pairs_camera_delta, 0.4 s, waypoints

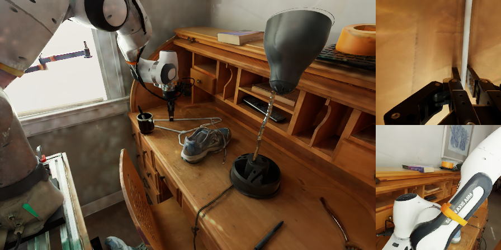R -87 -36 1067, 0 85 53, 8 53 -85, 12. Camera 547, 0 -85 -53

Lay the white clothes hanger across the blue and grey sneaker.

position x=+0 y=-17 z=-11 rotation rx=+0.0 ry=+0.8 rz=+0.4 grip=-12
